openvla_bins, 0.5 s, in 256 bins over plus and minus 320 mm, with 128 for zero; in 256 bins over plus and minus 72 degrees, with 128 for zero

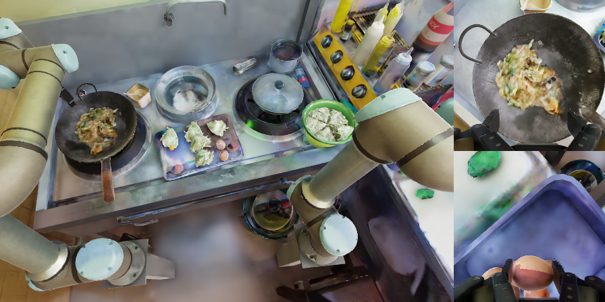R 784 -45 999, 2 46 89, -87 -44 24, 53. L -622 -195 974, 2 46 89, 83 49 -28, 87. Camera 1051, -2 -47 -88

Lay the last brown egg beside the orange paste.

95 127 126 128 124 121 36 128 128 128 128 128 128 255
